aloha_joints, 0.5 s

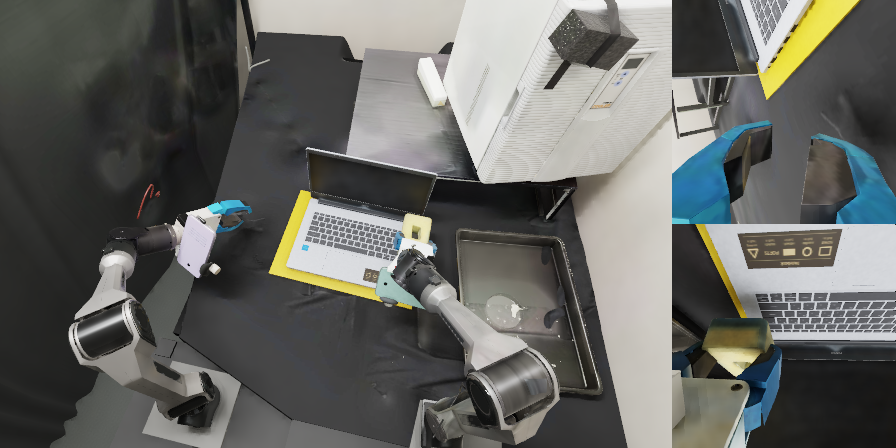R joints 31 84 -48 -40 36 23, 399 -205 89, 61 -10 -79, 17 99 1, 59. L joints 32 99 -59 -64 62 -22, 448 240 90, 59 -60 -54, -38 38 -84, 28. Camera -111 -40 969, 53 3 -85, 8 -100 1
[0.559, 1.721, -1.025, -1.122, 1.080, -0.385, 0.21, 0.543, 1.462, -0.836, -0.694, 0.620, 0.396, 0.43]

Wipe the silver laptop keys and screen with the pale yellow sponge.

[0.559, 1.721, -1.025, -1.122, 1.080, -0.385, 0.21, 0.725, 1.607, -0.987, -0.752, 0.726, 0.589, 0.14]
